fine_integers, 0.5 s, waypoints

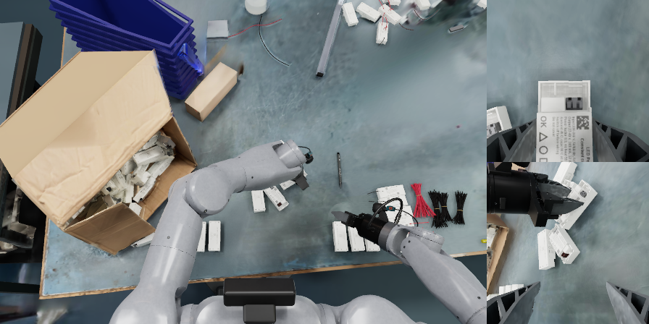R 290 -265 154, 48 60 -64, -4 -72 -70, 51. L 453 -158 37, 16 -26 -95, -85 -53 0, 37. Camera 50 34 1220, 36 -1 -93, 0 -100 1
29021,-26488,15440,-23174,2873,-5790,5102,45306,-15830,3749,25964,-14341,3994,3736

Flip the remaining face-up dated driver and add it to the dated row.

32708,-24148,20155,-17743,4225,-7009,5670,43116,-17812,16912,22443,-9723,1891,2170
